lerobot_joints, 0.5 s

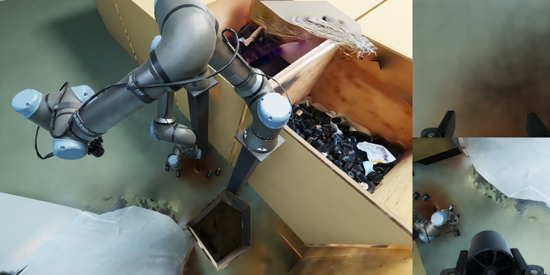R joints 67 -130 -78 -67 90 -100, -590 162 963, 6 -6 -100, -97 23 -7, 47. L joints 128 -235 -46 4 92 80, -268 183 87, 10 7 -99, 67 74 12, 76. Camera -449 -400 1674, 31 38 -87, 78 -63 0
{"right_j1.pos": 66.9, "right_j2.pos": -130.1, "right_j3.pos": -78.0, "right_j4.pos": -67.1, "right_j5.pos": 90.1, "right_j6.pos": -99.9, "right_grip.pos": 54, "left_j1.pos": 128.0, "left_j2.pos": -234.7, "left_j3.pos": -45.9, "left_j4.pos": 4.2, "left_j5.pos": 91.6, "left_j6.pos": 80.0, "left_grip.pos": 87}

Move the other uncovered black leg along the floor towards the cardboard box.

{"right_j1.pos": 66.9, "right_j2.pos": -130.1, "right_j3.pos": -78.0, "right_j4.pos": -67.1, "right_j5.pos": 90.1, "right_j6.pos": -99.9, "right_grip.pos": 8, "left_j1.pos": 99.9, "left_j2.pos": -233.8, "left_j3.pos": -44.2, "left_j4.pos": -0.5, "left_j5.pos": 89.1, "left_j6.pos": 88.0, "left_grip.pos": 87}
